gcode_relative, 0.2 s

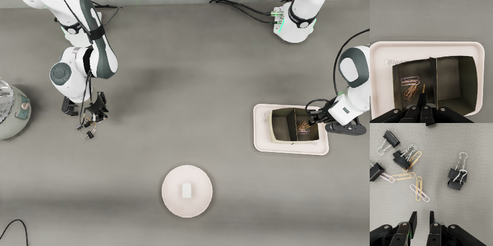R 436 -355 53, -2 3 -100, -100 7 2, 23. L 513 489 129, 1 -22 -98, -6 -97 22, 1. Camera 835 42 1035, -34 -4 -94, -1 100 -4

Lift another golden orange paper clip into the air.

T1 G91 G1 X0.0 Y0.0 Z0.0 A0.0 B0.2 C0.2 S22.8
T2 G91 G1 X0.1 Y0.3 Z-0.2 A0.1 B0.4 C0.1 S0.0
